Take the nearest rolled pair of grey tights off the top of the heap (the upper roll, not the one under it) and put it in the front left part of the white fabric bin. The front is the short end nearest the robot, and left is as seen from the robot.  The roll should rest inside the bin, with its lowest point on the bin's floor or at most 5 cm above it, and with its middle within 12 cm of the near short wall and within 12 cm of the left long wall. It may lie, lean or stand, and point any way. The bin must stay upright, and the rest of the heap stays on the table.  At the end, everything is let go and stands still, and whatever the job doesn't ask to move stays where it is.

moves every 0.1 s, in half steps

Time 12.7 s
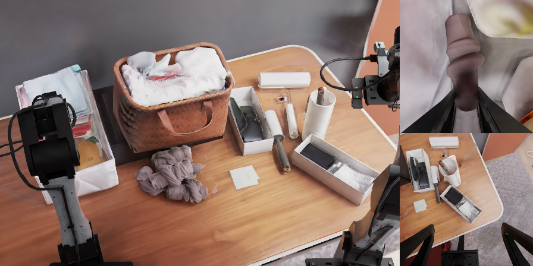C548 R596703454499588548600500502098 L405770450482598495587518545030

hold
hold
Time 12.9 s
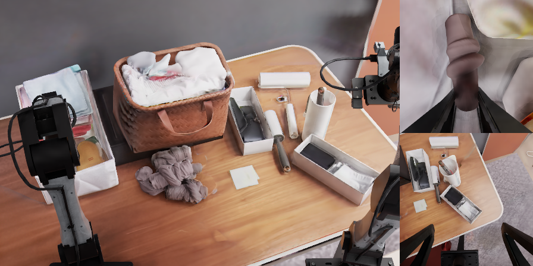C548 R596703454499588548600500502098 L405770450482598495587518545030

L503502496
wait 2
L502500498498502498514
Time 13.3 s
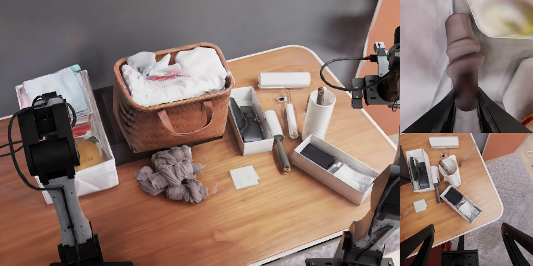C548 R596703454499588548600500502098 L405770450482598495587518545033

L502500498498502498513
L500500498498502498508
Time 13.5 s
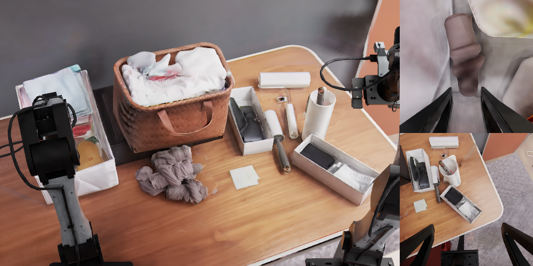C548 R596703454499588548600500502098 L405771450482598494587518545043

hold
hold
